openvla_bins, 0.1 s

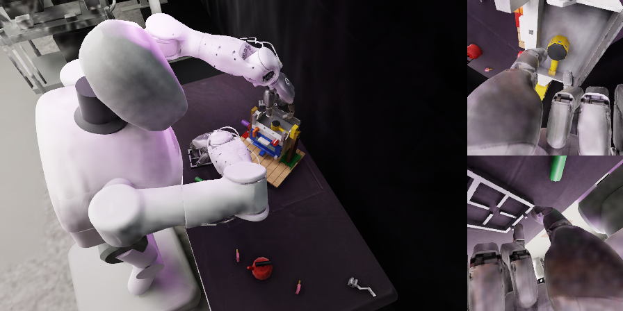R -141 16 1213, -24 60 77, 23 80 -55, 22, tips -49 -78 195, -46 -109 195, -27 -77 96, -7 -80 91, 11 -88 81. L 161 -144 1127, -12 66 74, 96 -10 25, 38, tips -51 71 195, -50 119 195, -27 77 97, -6 80 92, 12 87 83. Camera 1063, -1 -56 -83

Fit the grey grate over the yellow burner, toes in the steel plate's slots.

127 132 134 128 128 128 58 128 128 128 128 128 128 128 128 128 128 128 128 128 128 128 128 128 128 128 128 128 109 128 128 128 128 128 128 128 128 128 128 128 128 128 128 128
